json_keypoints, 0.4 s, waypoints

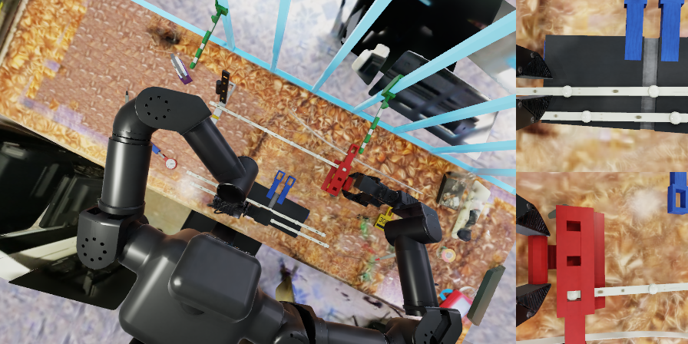R 422 -308 15, -3 35 -94, 100 7 0, 56. L 167 42 47, 0 0 -100, -100 -10 0, 20. Camera 295 32 996, -1 -1 -100, 52 -86 0
{"right": {"points": [425.4, -349.6, 127.8, 383.9, -310.6, 15.5, 459.8, -304.9, 15.3]}, "left": {"points": [166.9, 41.4, 166.8, 147.6, 39.9, 46.7, 186.9, 43.7, 46.9]}}

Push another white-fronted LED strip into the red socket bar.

{"right": {"points": [425.2, -349.4, 127.8, 404.6, -308.8, 15.4, 438.9, -306.2, 15.4]}, "left": {"points": [161.2, 39.4, 158.5, 141.8, 37.6, 38.5, 181.5, 41.8, 38.6]}}
